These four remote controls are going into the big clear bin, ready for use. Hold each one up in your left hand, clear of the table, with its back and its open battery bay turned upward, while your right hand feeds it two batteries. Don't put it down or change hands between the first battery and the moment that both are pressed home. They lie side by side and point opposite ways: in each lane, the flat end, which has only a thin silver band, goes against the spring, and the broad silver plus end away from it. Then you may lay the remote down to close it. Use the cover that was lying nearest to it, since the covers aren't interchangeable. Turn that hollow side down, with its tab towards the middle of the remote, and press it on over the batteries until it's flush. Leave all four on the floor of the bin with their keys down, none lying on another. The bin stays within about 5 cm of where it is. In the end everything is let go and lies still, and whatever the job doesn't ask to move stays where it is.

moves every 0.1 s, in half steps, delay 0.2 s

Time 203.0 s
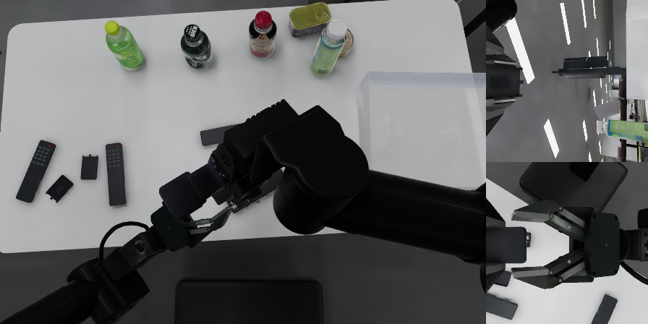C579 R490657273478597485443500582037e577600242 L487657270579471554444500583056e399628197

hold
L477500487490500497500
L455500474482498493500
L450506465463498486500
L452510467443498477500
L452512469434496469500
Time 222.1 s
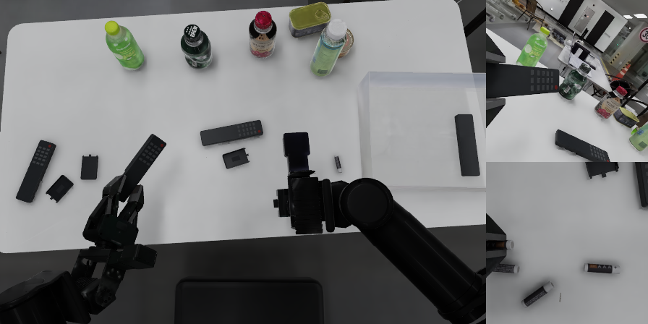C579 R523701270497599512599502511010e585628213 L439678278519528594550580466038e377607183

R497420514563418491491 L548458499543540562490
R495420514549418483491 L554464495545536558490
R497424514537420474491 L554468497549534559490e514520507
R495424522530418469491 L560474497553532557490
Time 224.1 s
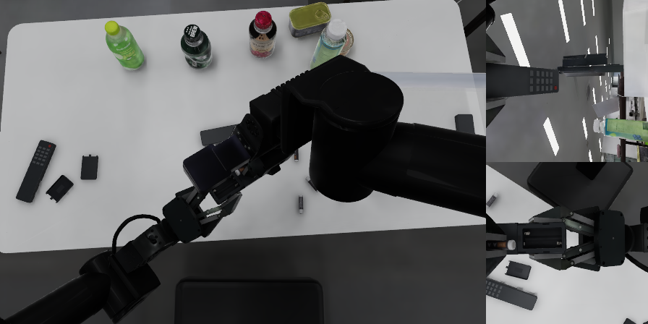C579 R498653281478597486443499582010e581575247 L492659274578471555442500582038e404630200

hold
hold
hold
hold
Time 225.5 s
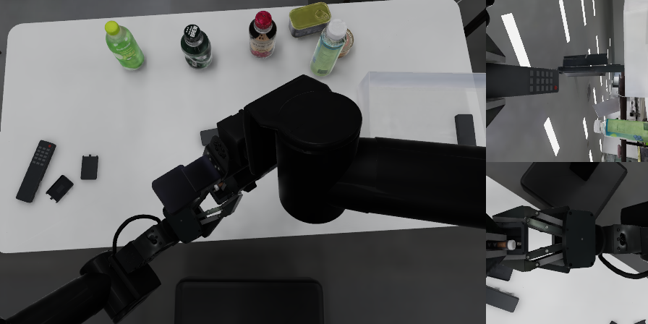C579 R489653274479597486443499582010e575576248 L492659274578471555442500582038e404630200

R496502500
R496502498
R496502498
R496502498
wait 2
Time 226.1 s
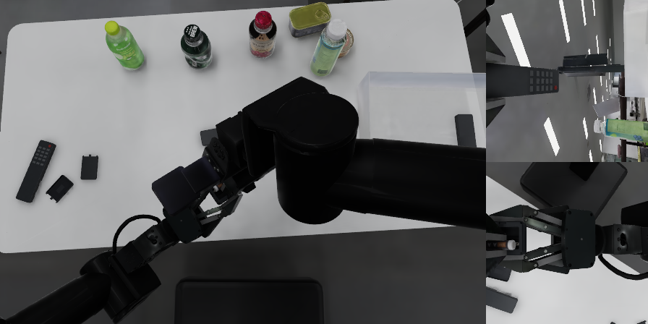C579 R488654274479597486442499582010e575576249 L492659274578471555442500582038e404630200

R500500500500500500514
R500498500500500500508
R502484500500500500505
R506472500
R506476502500502500483
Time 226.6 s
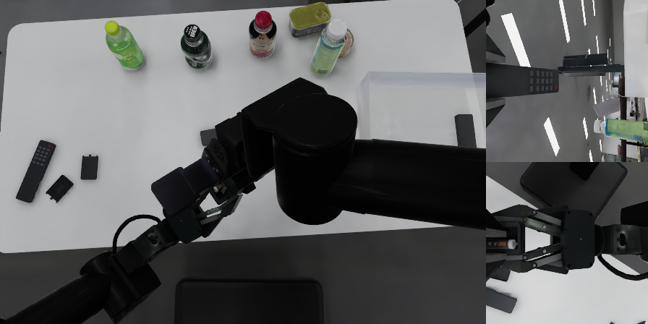C579 R488654274479597485442499581018e575576249 L492659274578471555442500582038e404630200

R504488502500502500483
R502502498500500500492
R502512498
R502518500
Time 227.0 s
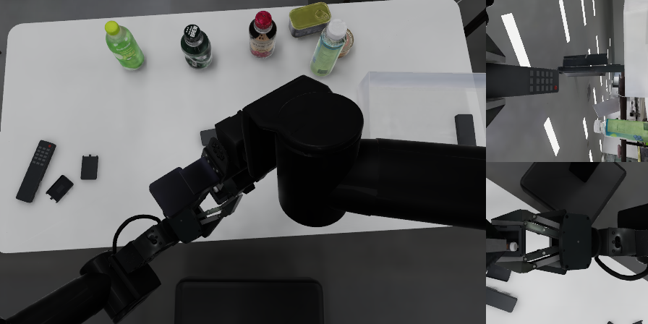C579 R488651273479597485442499581000e576575248 L492659274578471555442500582038e404630200

R504520500
R504516502
R504514500
R504510500
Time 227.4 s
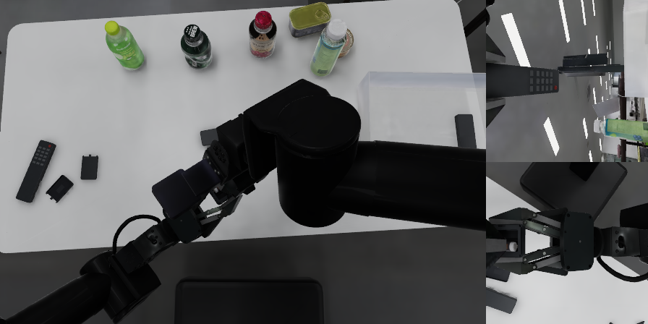C579 R489653273478597486442499581000e576576248 L492659274578471555442500582038e404630200

R502504500
hold
hold
R527484511
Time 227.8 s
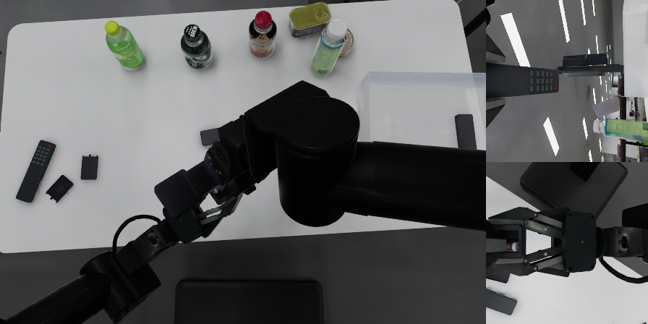C579 R489655273478597486442499582000e577576248 L492659274578471555442500582038e404630200

R553466521
R591480531502496496500
R611506528504486494500
R621536518511468489514
R619550514515452485508
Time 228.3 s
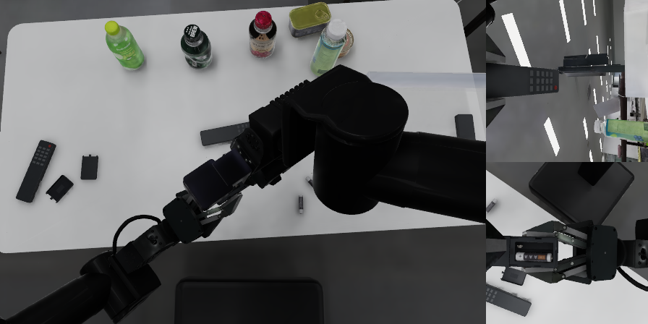C579 R501652277480597485438499579000e584574246 L492659274578471555442500582038e404630200

R596576497519442481509
R575596488523438481500e517528489
R544610470521436487509e506542492
R528620461520438491507
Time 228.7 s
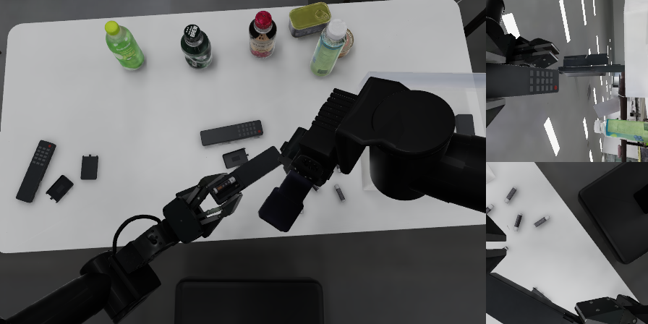C579 R522665279496600495413498549010e593575241 L492659274578471555442500582038e404630200

R520616459518446493508
R514608457514454495505
R514590465506476498500
R512574471500494498500
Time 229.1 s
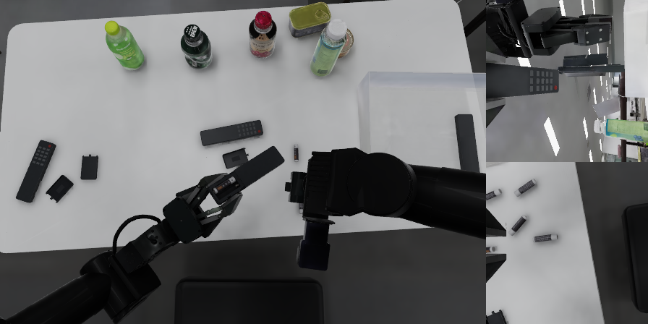C579 R528688274500599512400499507020e592582241 L492659274578471555442500582038e404630200

R507540488
R500512492e504516494
Re506508494
hold
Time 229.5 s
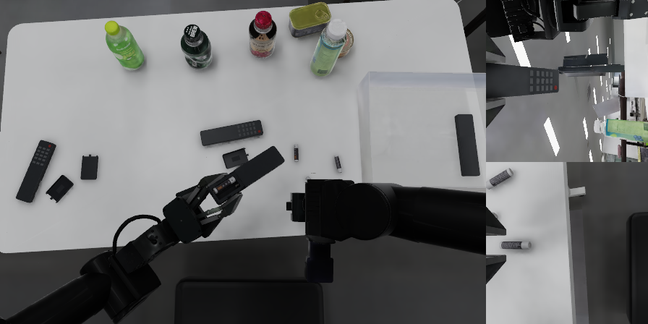C579 R529700269500599514400501500021e591588240 L492659274578471555442500582038e404630200

R504498504
R504498504
hold
hold
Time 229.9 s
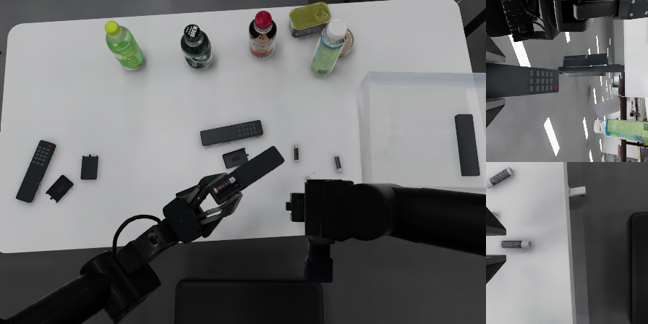C579 R529700269500599514400500500021e591589240 L492659274578471555442500582038e404630200

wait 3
R500524500
R500546500
R496548494
R498540492
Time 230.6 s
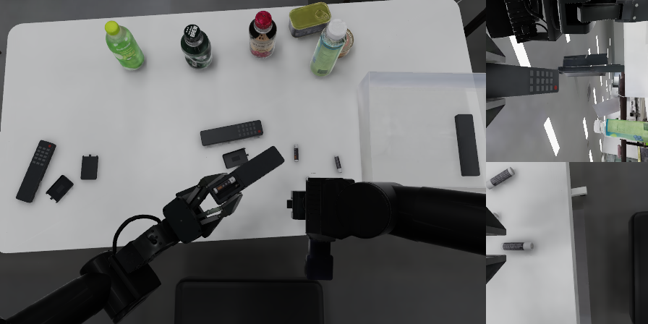C579 R530702270500599514400500501021e590590240 L492659274578471555442500582038e404630200

R498528496
R498522496
R496512496500500502493
R496506496500500502493
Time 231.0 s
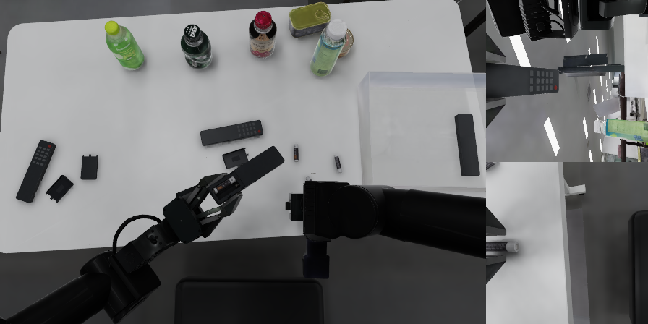C579 R530709269501599514400501501021e588594240 L492659274578471555442500582038e404630200

R498504496500500500495
R500504498
R500504496
R500502496
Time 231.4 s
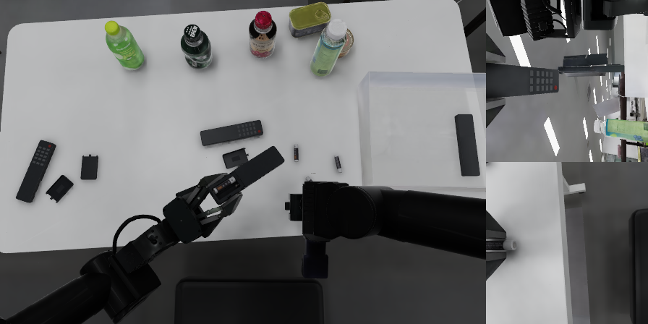C579 R530710269500599514400500501015e587595240 L492659274578471555442500582038e404630200

hold
R498502498500498500486
R500500500500498500486
R498500500500500500491
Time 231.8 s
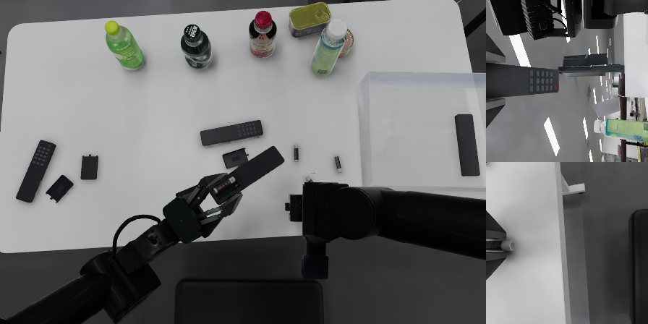C579 R530710269500599514400500501012e587595240 L492659274578471555442500582038e404630200

R498500500500500500491
R500500500500500500491
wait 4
R500466502
R500434502
R495400520496520502491
R492382532492538504491
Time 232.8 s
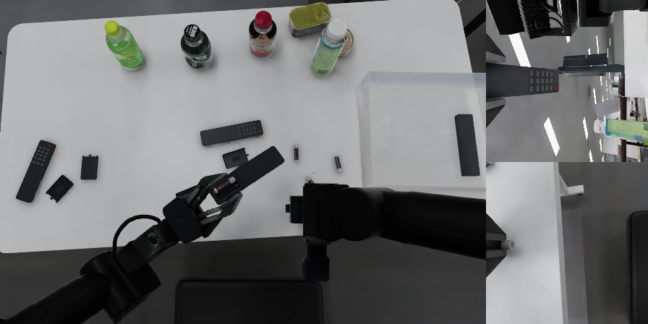C579 R530706268501599513400501500010e589593240 L492659274578471555442500582038e404630200

R488374547492548506491
R488376547490554505491
R481376549490558507491e520482491
R480376547489560509491e516488493
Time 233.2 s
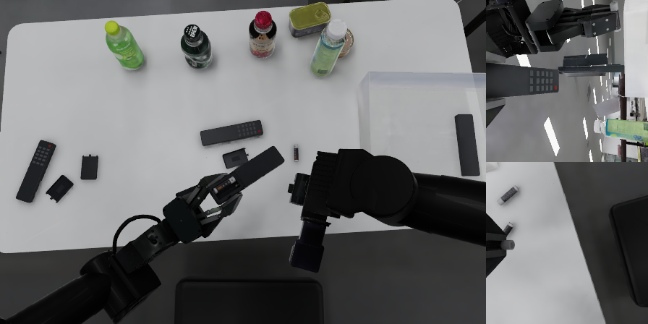C579 R529684272502600504405501530010e594585239 L492659274578471555442500582038e404630200

R450390533489560511491
R427404522491556512491
R400430503495542512491
R392454492497534510491
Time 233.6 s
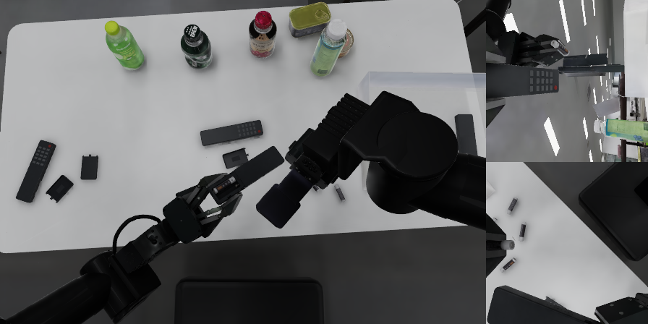C579 R523662280496600494428501569010e595582239 L492659274578471555442500582038e404630200

R405474485498514506491
R423482488
R460490496
R484494499e490510501
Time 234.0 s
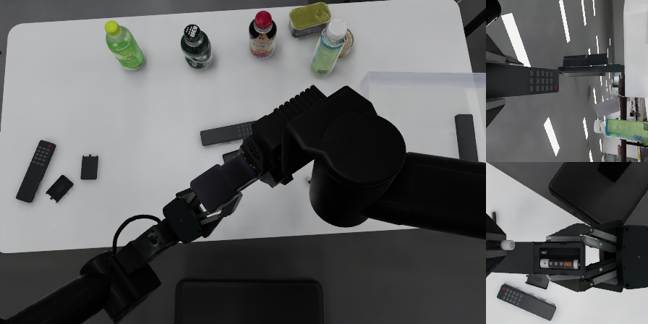C579 R504653279490599494442500582010e584582245 L492659274578471555442500582038e404630200

Re500510498
hold
hold
hold
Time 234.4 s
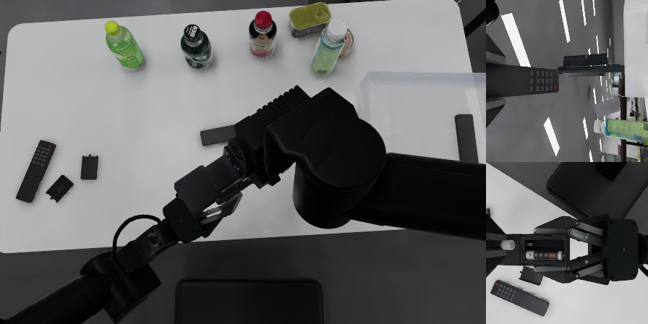C579 R500653278490599493442500581010e581583246 L492659274578471555442500582038e404630200

hold
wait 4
R483496485
R465492472
R456492466
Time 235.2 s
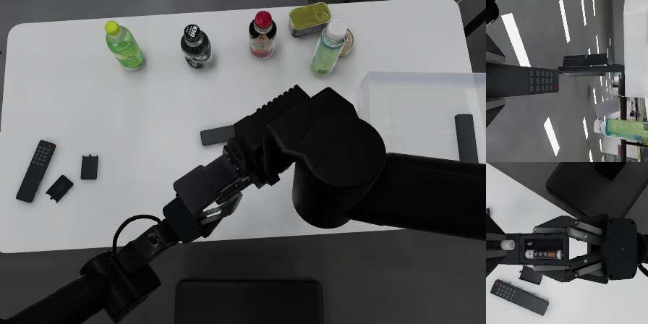C579 R500652278490599494442499582010e580584246 L492659274578471555442500582038e404630200

R462494470
R473504479
R481512485
R490516491
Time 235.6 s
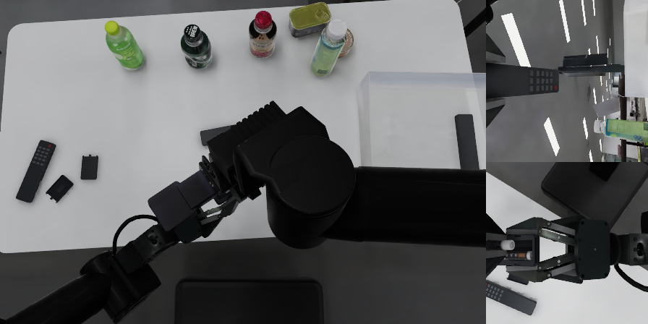C579 R492651273490599494442500582010e575584247 L492659274578471555442500582038e404630200

R494516496500502498491
R498510500
R498504498
R502504500
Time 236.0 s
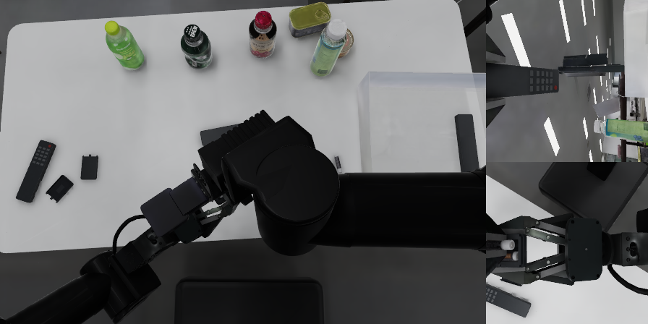C579 R490653271490599494443500582010e573585248 L492659274578471555442500582038e404630200

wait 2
R502502500500498500514
R502500500500498500508
R506488504491500514505
R506476506483500527500
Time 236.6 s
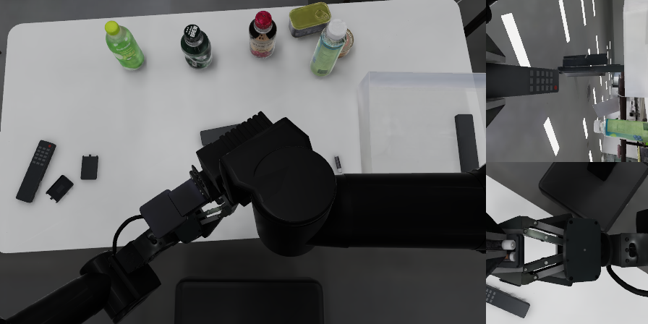C579 R490654271491599493442500582014e574586247 L492659274578471555442500582038e404630200

R507482512489504519483
R503494510496502506483
R494506502498500502492
R492514498
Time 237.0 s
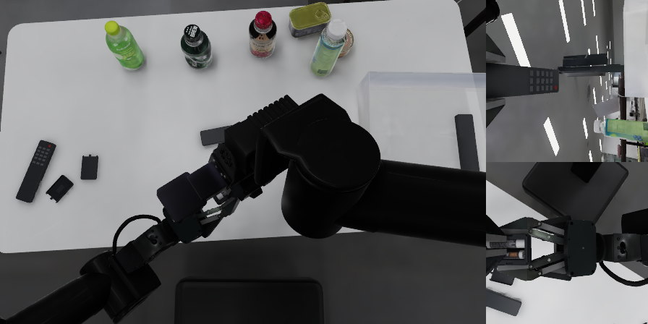C579 R491651272479597486443499582004e579588245 L492659274578471555442500582038e404630200

R488516493
R490516493
R492512494
R492510492
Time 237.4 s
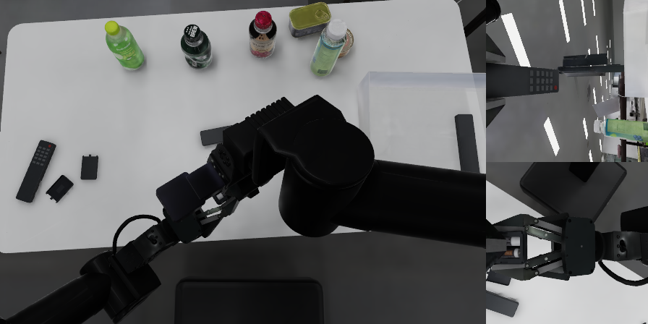C579 R490653272478597486443499582000e578589245 L492659274578471555442500582038e404630200

R494508494
R496504496
hold
hold
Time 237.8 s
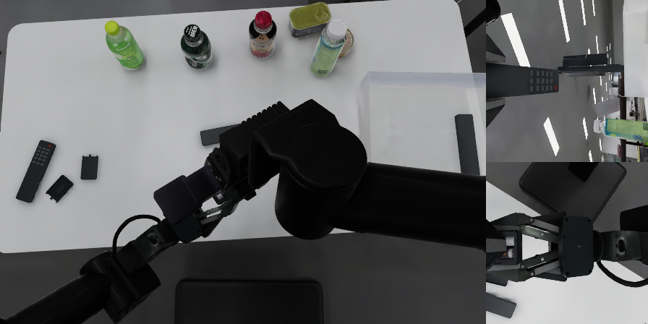C579 R489655271479597486443499582000e578590245 L492659274578471555442500582038e404630200

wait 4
R508486508500498500514
R517470519500498500510
R532476530500500500528
R540488538502502500522 L498504502
R544502534502502500534
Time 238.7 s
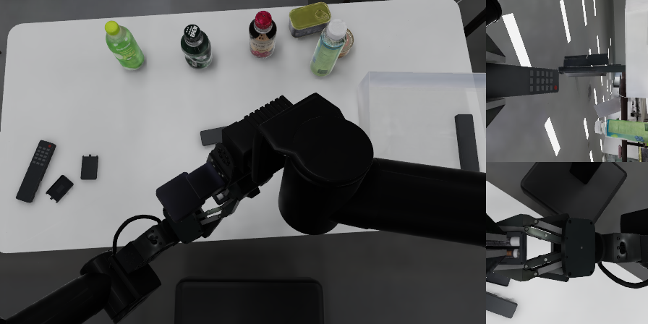C579 R491652273479597485442500581013e579589245 L492658274578471555442500582038e404630200

R542508532502502500524
R531524522500502498516
R515538511500502498506
R502536500
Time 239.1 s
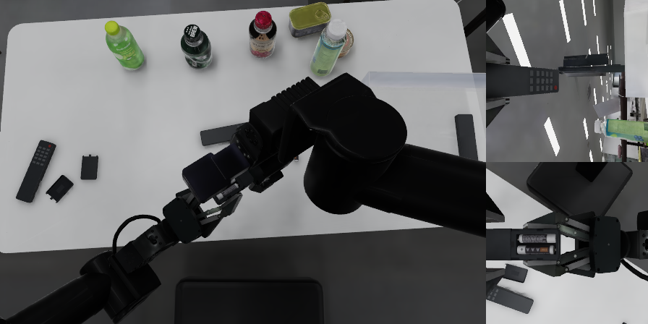C579 R498654279479597486442499582050e583588244 L492659274578471555442500582038e404630200

R496528496
R496512498500498502466
R500502500500498500466
R502498504500500500478
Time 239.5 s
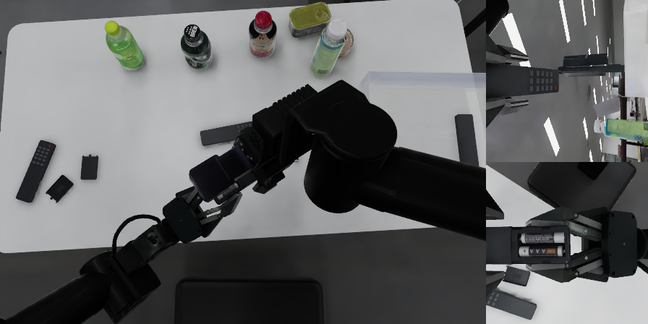C579 R499660279479597486443499582048e583591243 L492659274578471555442500582038e404630200

R502498502500500500483
R502496502500500500483
R502496502500500500483
R502498502
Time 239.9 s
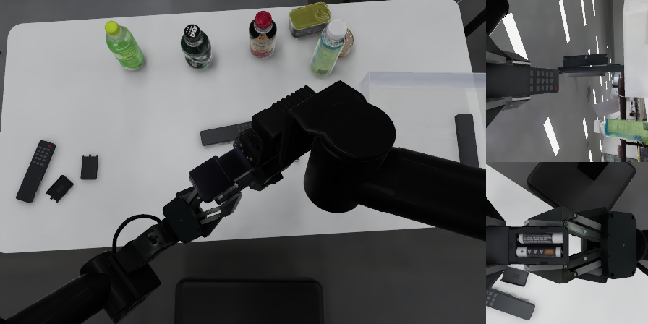C579 R499661279479597486442499582038e583591243 L492659274578471555442500582038e404630200

R502498502
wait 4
L500500498500500500519
L500500498500500500519
L500500500498500500515
L500502500498500500505
hold
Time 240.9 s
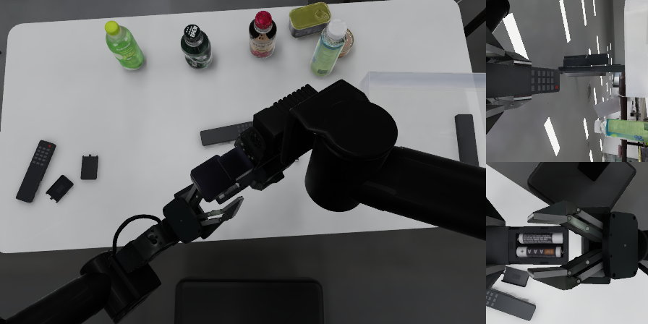C579 R499660279479597486442500582038e583591243 L492658274578471555442500582053e404630200

hold
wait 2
L471500480494502498500
L442498465488502495500
R500532494502500496490 L420504468465498488500
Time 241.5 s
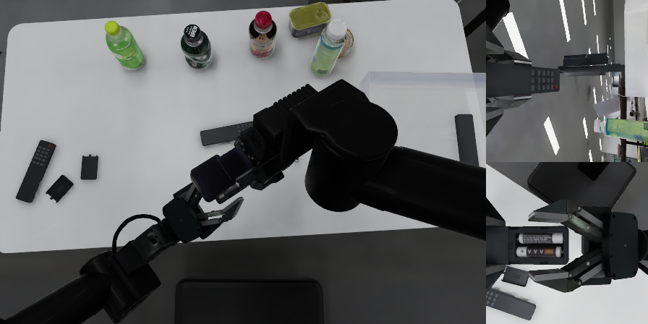C579 R499660279479597486442499582038e583591243 L491658273578471555442501582056e402629199

R503566488504498492490 L415508478443496477500
R507604474507494484490 L417514488430494466500
R507620474509492480490 L416516504422490460500
R506628470509490478490 L423512510424488456500
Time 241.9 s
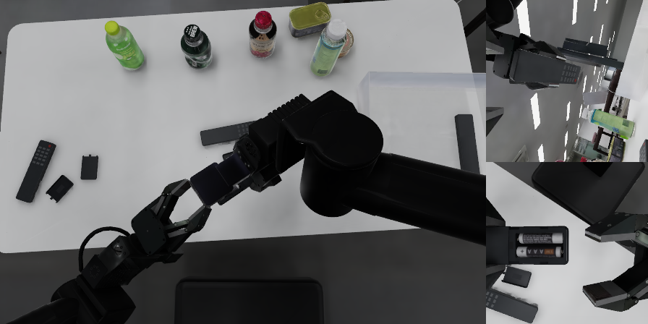C579 R499671279484598491441498581038e580595243 L472660270571482568443542571056e388619192

R507628472511492479490 L427508514430484452500
R507618474507494484490 L431506516435478449500e463450474
R505608478503496488490e463556478 L433506517437476447500
R507584486502498494490e473548479 L435506517439472443500
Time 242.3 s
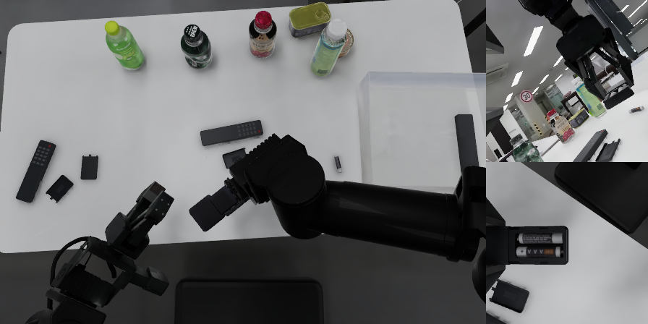C579 R500692276496600499437498578038e572602242 L458664273560498580459585533056e379609188

R501566482 L435504519443468443500
R502544492 L439504519449466439500
R502534492 L437506519451464439500
R502520492 L439514519455460438500
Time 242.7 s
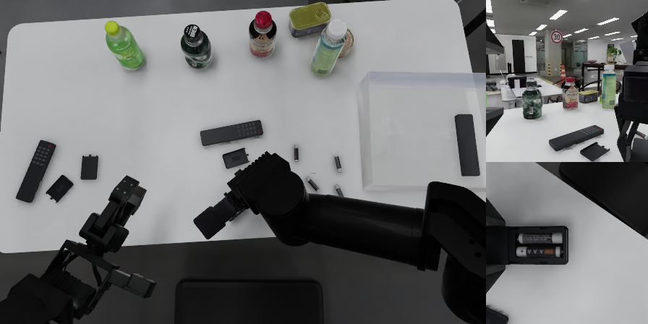C579 R500707275499600501436499577038e567610239 L444667276543515589500599483056e374600185

R502510492 L439516521459456438500
R500504496 L439526519461456438500
R500504496 L437528519465452436500
R500504494 L437540517467448438500
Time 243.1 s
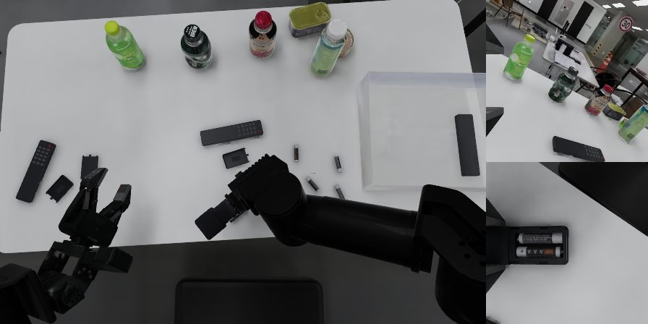C579 R501710274499600501436499577038e566611238 L432671280526531592554574460056e372596184

R502504496 L443546517469448436500
L447552515475448439500
L445554515479448443500e519544485
Re500510492 L447558513484462457500e521546485
